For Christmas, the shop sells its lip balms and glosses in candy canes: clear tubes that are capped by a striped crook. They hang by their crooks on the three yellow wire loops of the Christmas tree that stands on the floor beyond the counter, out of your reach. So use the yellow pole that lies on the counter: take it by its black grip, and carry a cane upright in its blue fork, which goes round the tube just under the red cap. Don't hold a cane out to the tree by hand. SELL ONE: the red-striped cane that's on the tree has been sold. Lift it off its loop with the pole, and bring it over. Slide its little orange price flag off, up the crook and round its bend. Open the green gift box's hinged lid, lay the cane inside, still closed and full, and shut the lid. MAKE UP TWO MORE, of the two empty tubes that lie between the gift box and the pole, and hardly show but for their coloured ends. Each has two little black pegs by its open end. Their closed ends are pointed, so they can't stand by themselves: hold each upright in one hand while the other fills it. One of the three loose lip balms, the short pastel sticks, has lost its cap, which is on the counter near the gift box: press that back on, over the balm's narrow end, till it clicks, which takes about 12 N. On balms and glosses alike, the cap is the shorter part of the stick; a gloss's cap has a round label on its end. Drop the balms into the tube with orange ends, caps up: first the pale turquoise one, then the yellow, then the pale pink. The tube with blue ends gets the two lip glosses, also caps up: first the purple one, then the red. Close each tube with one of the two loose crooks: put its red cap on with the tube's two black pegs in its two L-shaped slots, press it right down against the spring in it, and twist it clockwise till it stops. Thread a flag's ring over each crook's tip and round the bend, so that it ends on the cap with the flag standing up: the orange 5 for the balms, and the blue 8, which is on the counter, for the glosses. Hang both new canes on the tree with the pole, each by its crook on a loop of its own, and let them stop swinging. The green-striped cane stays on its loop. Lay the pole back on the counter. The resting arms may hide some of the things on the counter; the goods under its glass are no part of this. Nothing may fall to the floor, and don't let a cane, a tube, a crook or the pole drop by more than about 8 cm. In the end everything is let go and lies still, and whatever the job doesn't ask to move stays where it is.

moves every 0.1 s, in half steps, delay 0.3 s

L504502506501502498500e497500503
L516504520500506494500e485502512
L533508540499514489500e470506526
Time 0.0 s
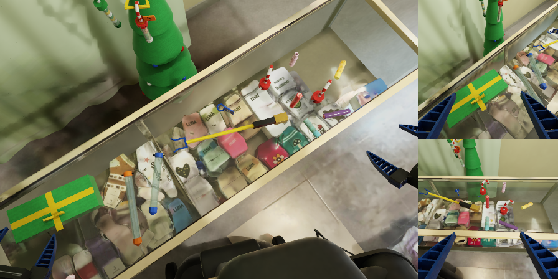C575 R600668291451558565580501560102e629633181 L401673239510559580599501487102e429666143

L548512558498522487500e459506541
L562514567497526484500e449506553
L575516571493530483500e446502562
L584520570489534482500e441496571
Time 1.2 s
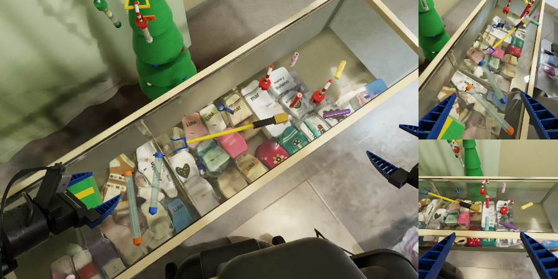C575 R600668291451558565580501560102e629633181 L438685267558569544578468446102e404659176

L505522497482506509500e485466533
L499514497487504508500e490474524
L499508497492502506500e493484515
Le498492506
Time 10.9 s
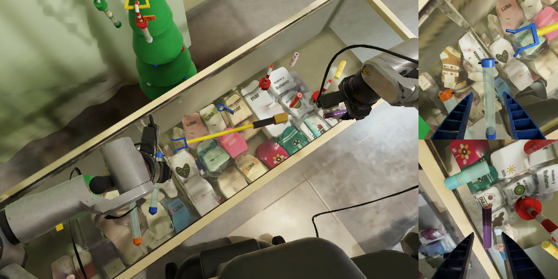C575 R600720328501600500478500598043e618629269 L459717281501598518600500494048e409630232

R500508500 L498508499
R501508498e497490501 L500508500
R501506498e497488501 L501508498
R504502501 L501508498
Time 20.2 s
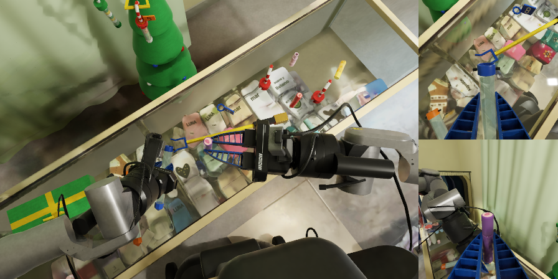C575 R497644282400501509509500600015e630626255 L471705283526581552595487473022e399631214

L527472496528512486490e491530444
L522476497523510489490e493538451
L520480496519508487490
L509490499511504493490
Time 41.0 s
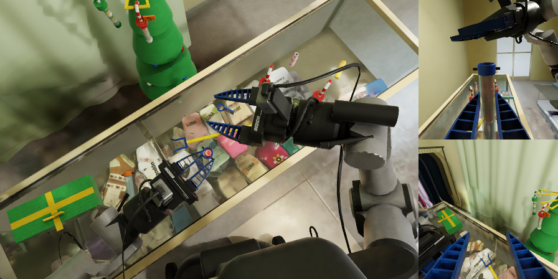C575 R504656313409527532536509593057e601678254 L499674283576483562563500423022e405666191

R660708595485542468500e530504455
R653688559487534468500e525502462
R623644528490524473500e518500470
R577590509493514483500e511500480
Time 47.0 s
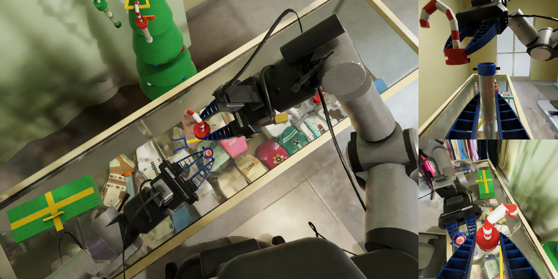C575 R495656293422558474469500595036e590652280 L500674283577482561562498422022e405666194

L514518515499520497490e498466582
L502520520500518500490e500456582
L489516526501516504490e503448579
L479512533502512507490e504442571
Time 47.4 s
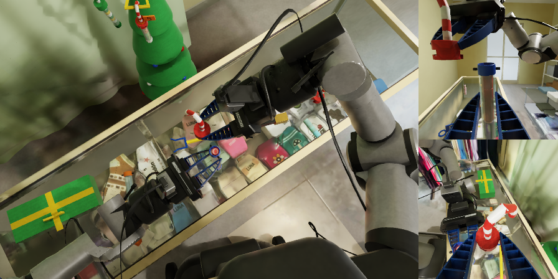C575 R495656293422558474469500595036e590652280 L505676285583478551551494414022e405661206

L470504534504508508490e507442561
L468502532505506510490e506448546
L472496529505504510490e506458534
L479496520504502506490e504472520
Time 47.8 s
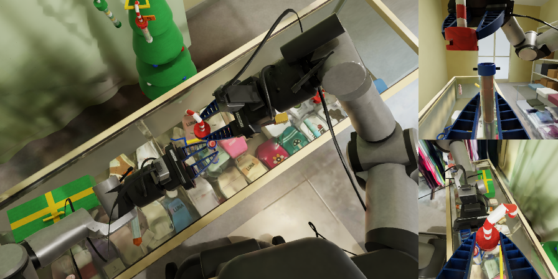C575 R495656293422558474469500595036e590652280 L501678291588479543543496410022e406652220

L489498509e502488507
hold
hold
hold
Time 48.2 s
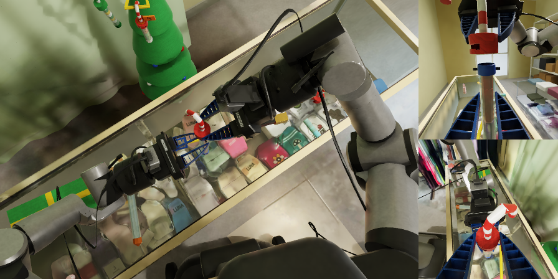C575 R495656293422558474469500595036e590652280 L496678295590482541541500409022e407646226

hold
R499502502
R499506502
R500506500
R500508500
R500508500
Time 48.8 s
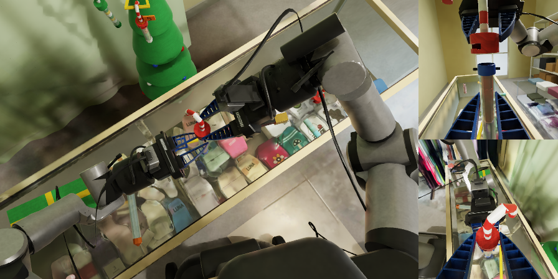C575 R495657294422558474468500595036e590652280 L496678295590482541541500409022e407645226

R498508499e513496498
R498508499e516494497
R502510501498502499490
R501506498
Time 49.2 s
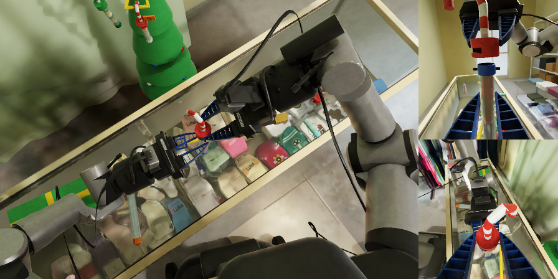C575 R495658294422557474469500595036e591653280 L496678295590482541541500409022e407645226

R501508498
R498508499
R498506499
R498506499
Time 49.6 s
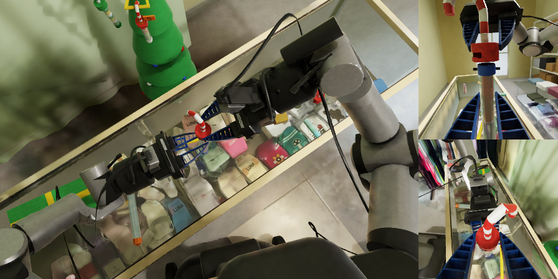C575 R495659294422557474469501595036e593652279 L496678295590482541541500409022e407645226

R498508499
R498508499
R498508499
R498510499
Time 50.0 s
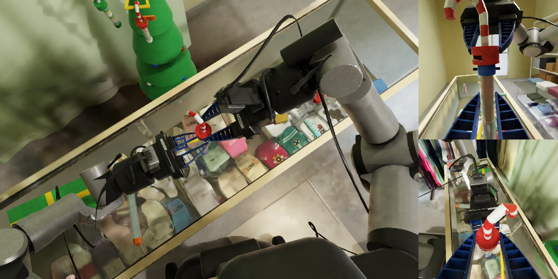C575 R495660294422557474469501595036e593653279 L496678295590482541541500409022e407645226

R498510499
R500510500
R500512500
R500514500
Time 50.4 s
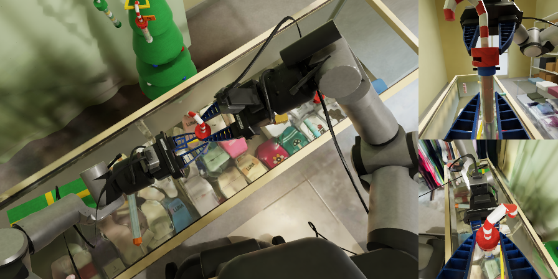C575 R495661294422557474469501595036e593654279 L496678295590482541541500409022e407645226

R500512500
R500510500
R500512500
R502512501
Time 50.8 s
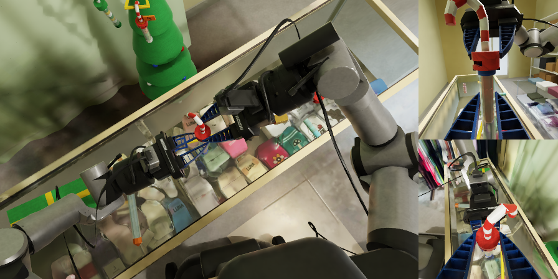C575 R495662294422557474469501595036e593654278 L496678295590482541541500409022e407645226

R502510501
R500510500
R500512500
R500514500
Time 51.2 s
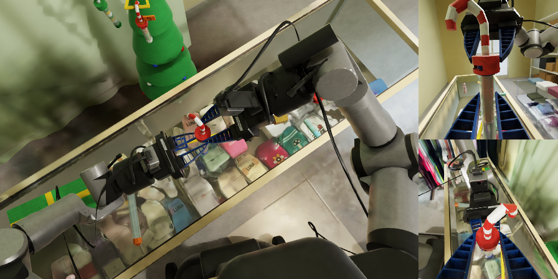C575 R495663293422557474469501595036e593655278 L497678295590482540541500409022e407645226

R501512503
R501508503
R500508500
R500508500
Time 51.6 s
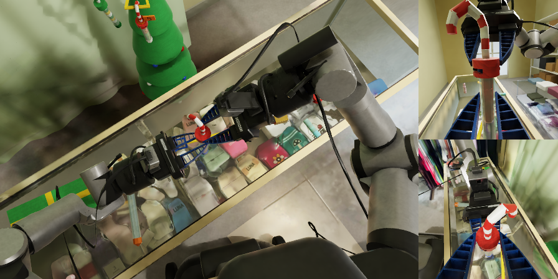C575 R495664293422557474469500595036e594656278 L497678295590482540541500409022e407645226

R500506500
R502506501
R502506501
R500506500
R500506500
R500506500
R500506500
R500506500
R502506501
R502504501
R500506500
R500506500 L502498501
R500506500500506500490 L502498501500494500490
R501506498500510500490 L499496502500488500490
R503504497500512500490 L501494498501488498490
R503504499501514498490 L500494500501486498490
R503504499501514498490 L500496500500486500490
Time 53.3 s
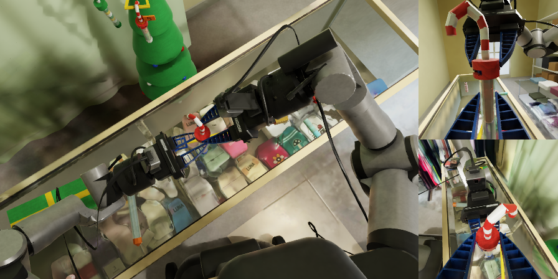C575 R495665294421556478473500596036e595656277 L496678295588483545545500411022e406646224

R503504499500514500490 L500494500501486498490
R503504499500514500490 L502496501501486498490
R503504497499514497490 L503496499499486497490
R503502497499514497490 L501494498501486498490
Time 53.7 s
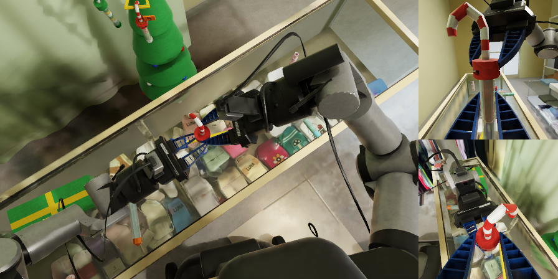C575 R494665294418556486484500599036e598657275 L496678295583483554555501416022e404647220

R503502497500514500490 L501496498500486500490
R503504499500514500490 L500496500500486500490
R503504499500512500490 L500496500501486498490
R503504497501512498490 L501496498501486498490
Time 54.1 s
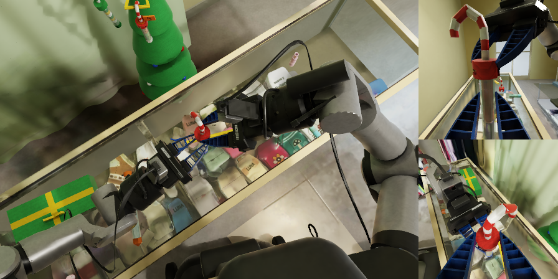C575 R495665294418557496495500600036e601658273 L496678296576483562563501423022e404651217

R503504497501514498490 L501498498499486497490
R503504499501514498490 L501498498499488497490
R503504499498514499490 L503498499500488500490
R501504496498514499490 L503498499500486500490
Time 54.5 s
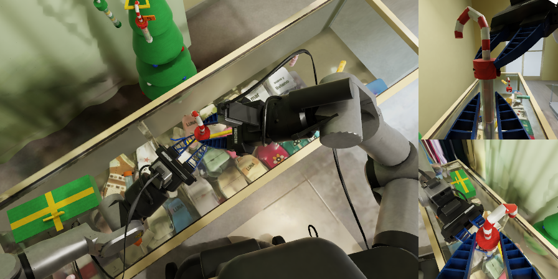C575 R494665294418556504505500600036e603659271 L495678296569482570572501430022e404654213

R501504496501514498490 L503498499499486497490
R501504496501514498490 L501498498499486497490
R501504496500514500490 L501498498501486498490
R501506496501512498490 L501498496501486498490
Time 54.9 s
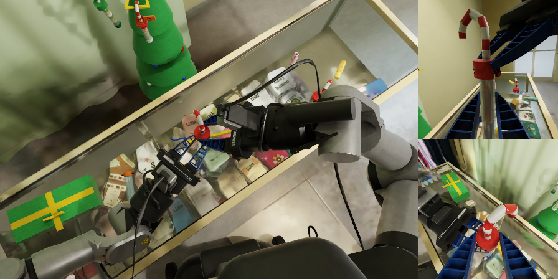C575 R494665294419556513516500599036e604659270 L495678296561483577579501438022e404658211

R501506496499512497490 L501500498501486498490
R501504496499514497490 L503498499501486498490
R503504499501514498490 L503498499498486499490
R501504496501506498490 L501496498499494497490
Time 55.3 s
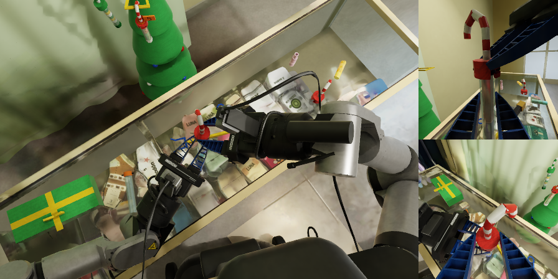C575 R494665294420556522527501596036e604660270 L495678296552482583585501447022e406663209

R500500500 L500500500500500500490
R500500500 L500500500500500500490
hold
hold
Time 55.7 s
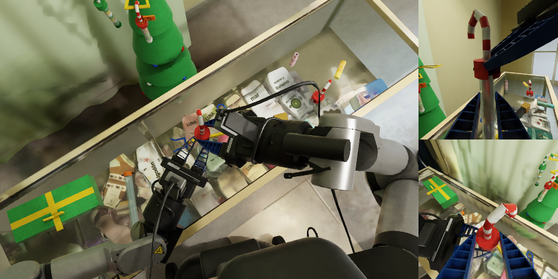C575 R494665294422557527533500595036e603660271 L495678296547483587588500452022e408666209

hold
R501502498500500500521
R501502498500500500521
R500502500500500500517
L503502499
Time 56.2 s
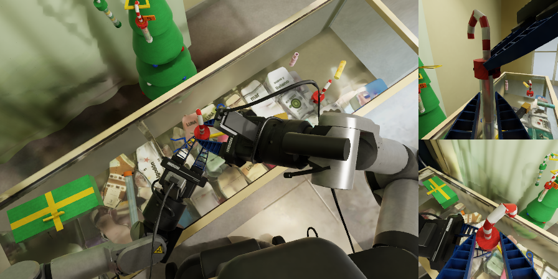C575 R494665294422557527533500595038e603660271 L495678296547483587588500452022e408666209

hold
hold
hold
hold
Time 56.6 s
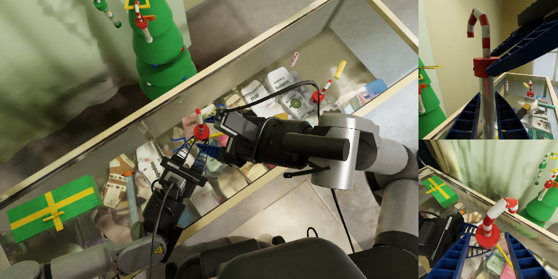C575 R495665294422557527533500595055e604658270 L495678296547483587588500452022e408666209

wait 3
R528474490
R555450480
R568436485
R568436485
R540462494
R513488504
hold
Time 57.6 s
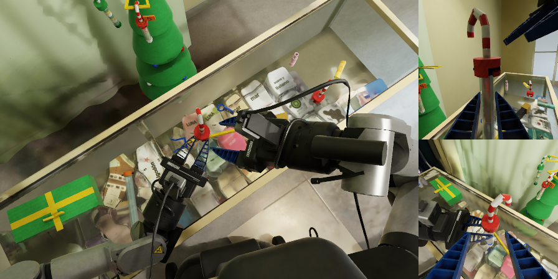C575 R507654289422557525532501595055e610654269 L495678296547483587588500452022e408666209

hold
hold
R500504513499502502500e499506497
R496518549496506505500e494526492
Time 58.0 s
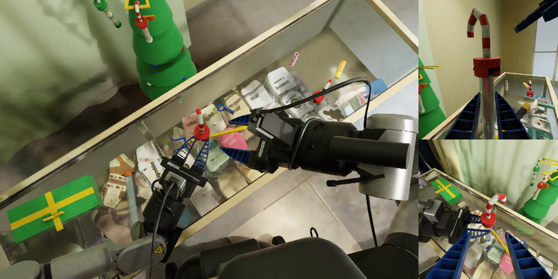C575 R508653289422557527533500595055e612653268 L495678296547483587588500452022e408666209

R495548593494510506500e487548483
R502594623491516503500e482564473
R516648630489520496500e477576463
R533700616487520487500e476578452
R546732583487516481500e475574448
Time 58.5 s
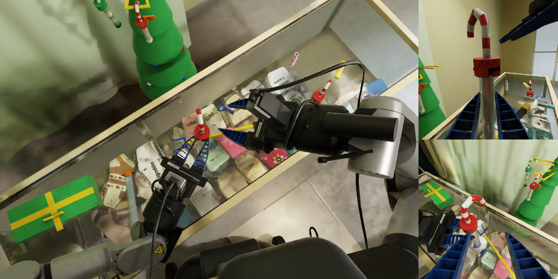C575 R508661308422554532539502592055e610661264 L495678296547483587588500452022e408666209

R553732543487510477500e478564446
R547696509489506477500e481548456
R528622497492502485500e488528473
R509550492496500494500e493512489
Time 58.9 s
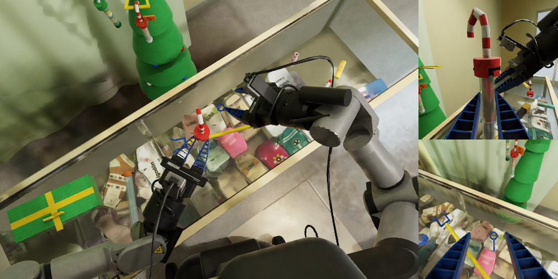C575 R517705327434566537549500587055e606674256 L495678296547483587588500452022e408666209

R498510499
hold
hold
hold
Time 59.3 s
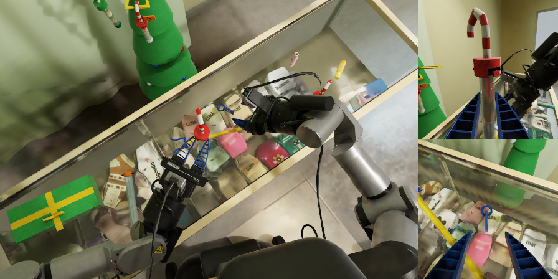C575 R521720327439571535550500586055e603679252 L495678296547483587588500452022e408666209

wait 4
R487514508e488506504
R463542522e464512513
R458548520e457514515
R477526507e477506507
R493506502
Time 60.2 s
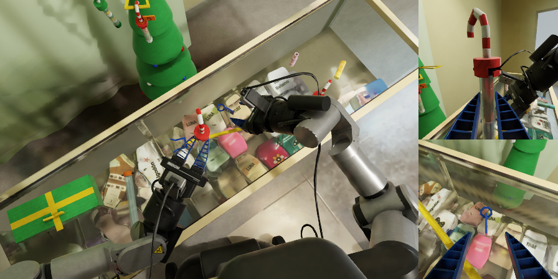C575 R518724329439571536550499586055e601680252 L495678296547483587588500452022e408666209

hold
hold
hold
R500498500500498500460
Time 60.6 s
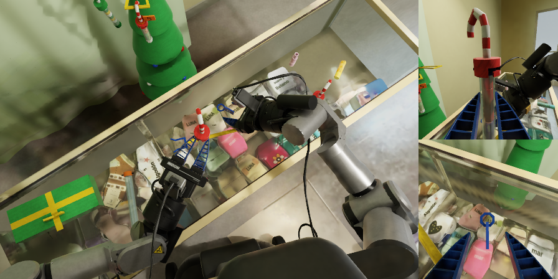C575 R514727330439571535550500587055e597681254 L495678296547483587588500452022e408666209

R500500500500498500460
R502500501500500500460
R502500501500500500479
hold
hold
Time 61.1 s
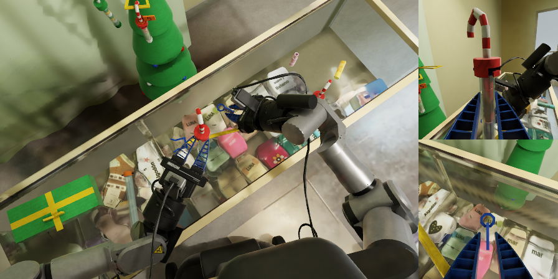C575 R514727330439571535549500587005e597681254 L495678296547483587588500452022e408666209

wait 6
L509484492500516500490
L516468484500532500490
L513458485503536503490
L515458486503536503490
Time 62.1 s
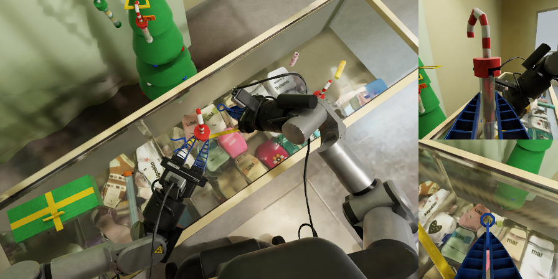C575 R514727330439571535549500587004e597681254 L497677295551483584585498448022e406663209

L515460488503536503490
L513462487503534503490
L513460487505534504490
L515460488506536502490
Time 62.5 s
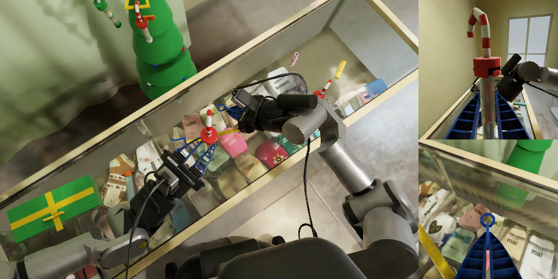C575 R514727330439571535549500587004e597681254 L501668291573482566567497426022e402650212

L507476498504520501490
L499494504
L497502501
L497500503
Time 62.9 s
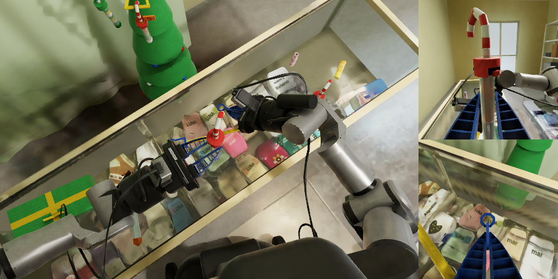C575 R514727330439571535549500587004e597681254 L504661289586481548549500413022e401641216

L497500503
L497500503
L497500503
L497500503
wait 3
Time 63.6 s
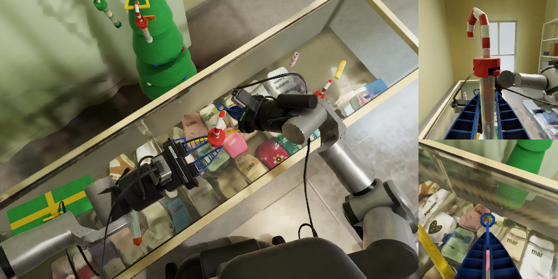C575 R514727330439571535549500587004e598680254 L504662289586482548549499413022e401640217

hold
R514478490497500501498
R528454480
R528428471490502505498
R519412462480500508498
R508398465473500510498
R498392468468500513498
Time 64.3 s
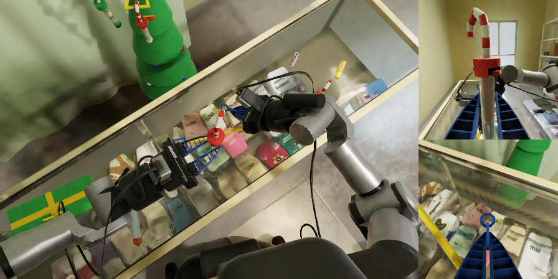C575 R518719326437571531549506587004e601678255 L503662289586482548549499413022e401640217

R494390468470500513498
R494392468470500513498
R492408472468500513498
R494422479468500515498
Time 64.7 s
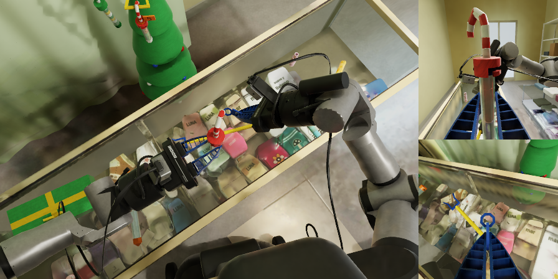C575 R518698317431571514548530583004e604671261 L503662289586482548549499413022e401640217

R496446486468500515498
R500464494467502512498
R498474493464502513498e498478518
R498476493464500513498e501478515
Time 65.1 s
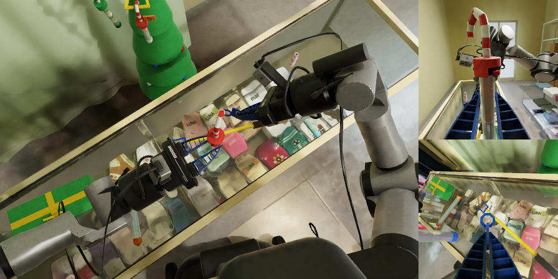C575 R517682311423564496542554573004e602666267 L503662289586482548549499413022e401640217

R502482494465500511498
R498480493464500513498
R496480492464500513498
R496478492464500513498e496486511
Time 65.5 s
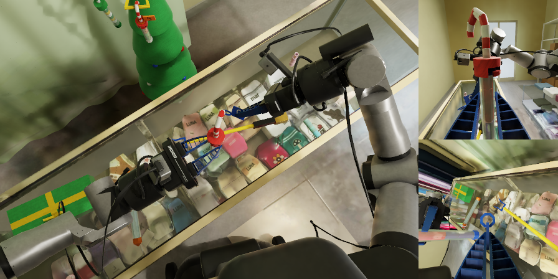C575 R517677309417553481536575555004e601662270 L503662289586482548549499413022e401640217

R498476493464500513498e499484510
R502486494465500511498
R499482491464500513498
R497480491464500513498
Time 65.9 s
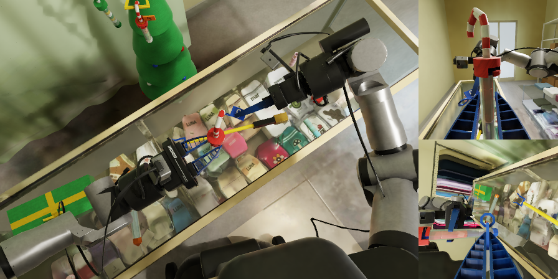C575 R516672307413537469526591533004e598661272 L503662289586482548549499413022e401640217

R496478492464498513498e494496506
R496478492464498513498e496496505
R498486493465500510498
R499484491465500511498
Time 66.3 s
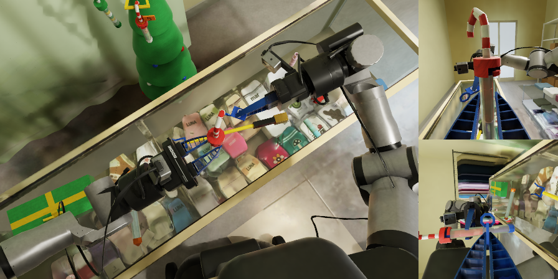C575 R515666305410517460515599508004e596662273 L503662289586482548549499413022e401640217

R499484489464498513498
R499480491463498515498
R499480491464500513498
R499480491464500513498e508518484
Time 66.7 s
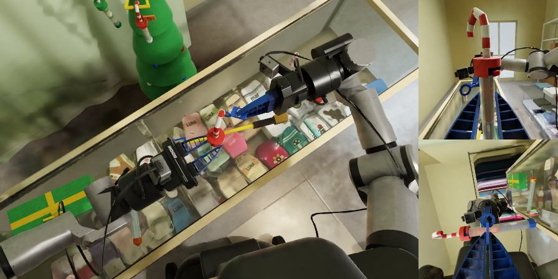C575 R515662303409498458507598482004e595663273 L503662289586482548549499413022e401640217

R499480491466500514498e510518482
R497490489465498511498
R497484489464498513498
R497482489464498513498
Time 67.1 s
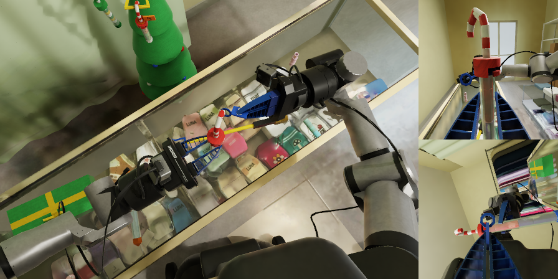C575 R515657302410478461496590457004e594668269 L503662289586482548549499413022e401640217

R499480489466498514498
R499480489466498514498
R499480489463500515498
R499480489463500515498
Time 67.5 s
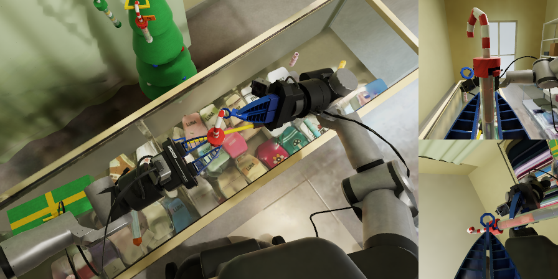C575 R515653300414460469488575435004e595674263 L503662289586482548549499413022e401640217

R500482487466498514498
R499480489466498514498
R499480489466500514498
R500480487466498514498e485540432
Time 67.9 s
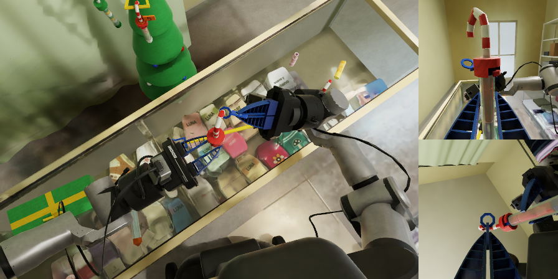C575 R514648299419444481481554418004e595681254 L503662289586482548549499413022e401640217

R500484487470498513498e478538438
R504482495477502513498
R501490496487500506498
R499498496
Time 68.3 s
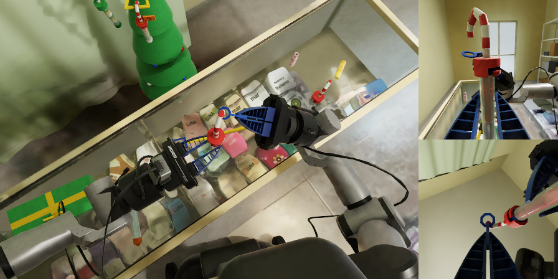C575 R514644297425434496478531407004e595687244 L503662289586482548549499413022e401640217

hold
hold
R499500496
R496498492499500497498
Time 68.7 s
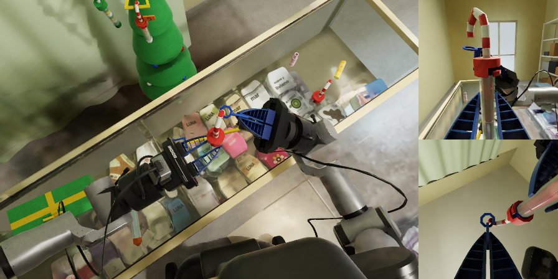C575 R514643297427432500477525406004e594689239 L503662289586482548549499413022e401640217

R494498492
R496498492501500496498e492508485
R496500494e488508485
R501494496500504500498
R498498493
R498498493501502498498
